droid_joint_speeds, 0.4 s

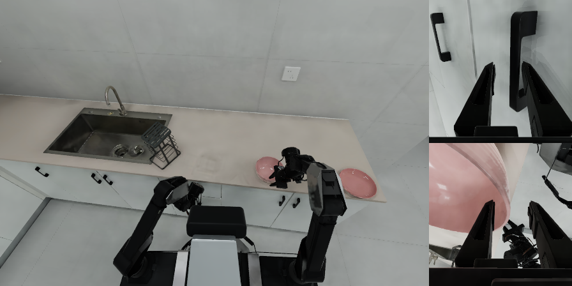R joints 5 118 -79 40 20 92, 362 -258 67, 17 36 -92, -98 -1 -18, 31. L joints -36 147 -47 -44 33 -113, 388 180 -130, 66 19 -72, 74 -8 66, 25. Camera -97 -12 903, 64 4 -76, 4 -100 -2

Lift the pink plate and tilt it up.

[-0.34, -0.14, -0.20, 0.23, -0.11, -0.10, 0.66, -0.28, -0.52, 0.42, 0.13, 0.07, 0.04, 0.72]
